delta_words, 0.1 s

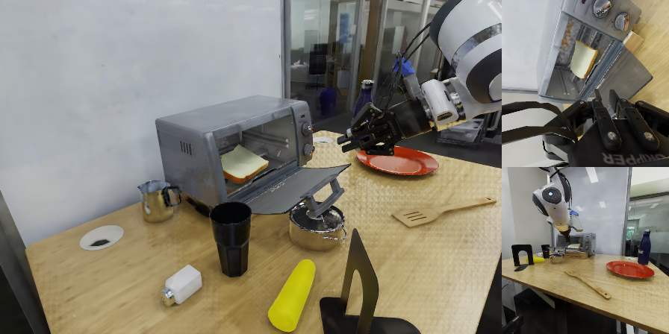R 208 218 602, -81 49 33, 54 84 8, 21. Camera 411, -1 41 91, 100 3 0

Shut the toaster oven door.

R right 39 down 21 near 8 tipaway 4 ccw 6 tipright 11 close 21
